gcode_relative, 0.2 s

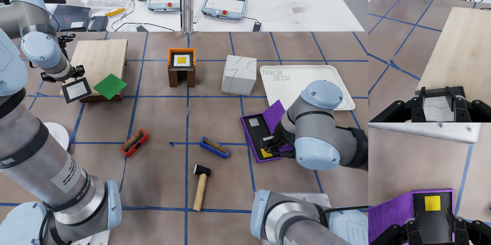R 276 -310 69, 0 0 -100, -19 98 0, 44. L 525 472 151, 43 34 -83, 43 -89 -14, 36. Camera 4 -2 725, 49 2 -87, 2 -100 -1

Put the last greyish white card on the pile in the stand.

T2 G91 G1 X-8.9 Y-5.5 Z3.1 A4.3 B0.1 C-2.3 S35.9
